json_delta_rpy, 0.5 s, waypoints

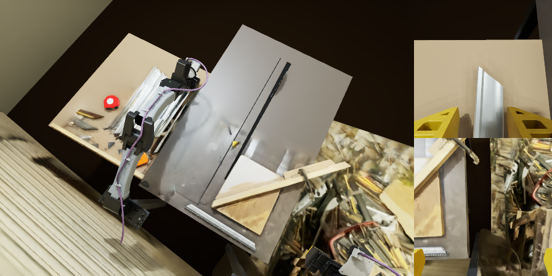R 273 -350 301, 44 0 -90, 3 -100 1, 93. L 654 409 -3, 65 8 -76, 9 -100 -2, 34. Camera 225 40 1017, 21 14 -97, 55 -83 0

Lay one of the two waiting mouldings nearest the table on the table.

{"right": {"position": {"x": -0.1, "y": 0.1, "z": 0.2}}, "left": {"position": {"x": 8.0, "y": -3.7, "z": 4.3}, "rotation": {"roll": -0.7, "pitch": -2.0, "yaw": -1.3}, "grip": 0.36}}
